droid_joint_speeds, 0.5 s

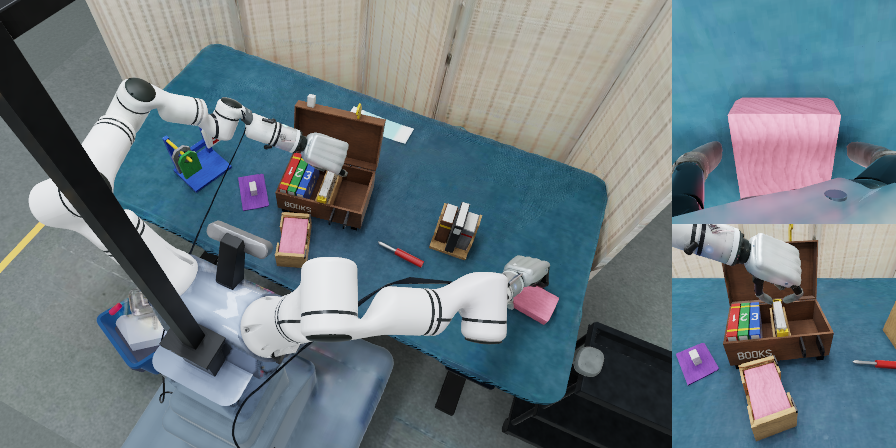R joints 29 -81 13 -60 -34 39 -53, 417 -551 27, -3 -17 -98, 99 -16 -1, 95, tips -5 70 144, -12 153 152, -15 87 76, -34 78 72, -51 80 66. L joints -68 -88 -26 -58 -22 -27 157, 483 5 133, 19 2 -98, 12 -99 0, 25, tips 2 93 122, 21 118 149, 21 87 84, 37 78 73, 54 80 67. Camera -237 -341 1155, 48 22 -85, 42 -91 1

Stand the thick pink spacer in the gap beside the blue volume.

[0.00, -0.02, 0.00, 0.04, -0.02, -0.01, 0.01, 0.66, 0.001, 0.017, -0.010, -0.002, -0.020, 0.002, 0.000, 0.000, 0.000, 0.000, 0.000, 0.000, 0.000, 0.000, 0.000, 0.00, 0.00, 0.00, 0.00, 0.00, 0.00, 0.00, 0.70, 0.000, 0.000, 0.000, 0.000, 0.000, 0.000, 0.000, 0.000, 0.000, 0.000, 0.000, 0.000, 0.000, 0.000, 0.000]
